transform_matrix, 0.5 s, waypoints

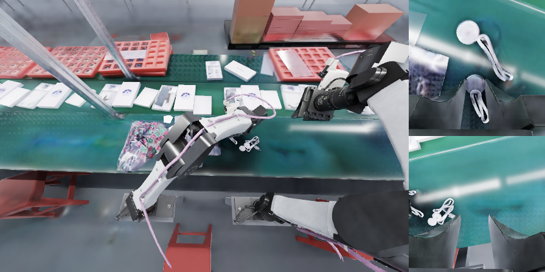R 333 -368 204, 53 -11 -84, -21 -98 0, 42. L 356 -123 18, 54 20 -81, 33 -94 -1, 29. Camera 53 -1 571, 45 1 -90, 3 -100 0
right matrix: 0.820 -0.211 0.532 0.333 -0.177 -0.978 -0.114 -0.368 0.544 -0.001 -0.839 0.204; gripper: 0.042
left matrix: 0.770 0.333 0.545 0.356 0.264 -0.943 0.202 -0.123 0.581 -0.012 -0.814 0.018; gripper: 0.029

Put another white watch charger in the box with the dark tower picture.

right matrix: 0.821 -0.211 0.531 0.333 -0.177 -0.978 -0.115 -0.368 0.543 0.000 -0.840 0.204
left matrix: 0.770 0.226 0.596 0.395 0.208 -0.973 0.101 -0.063 0.603 0.046 -0.797 0.095; gripper: 0.019
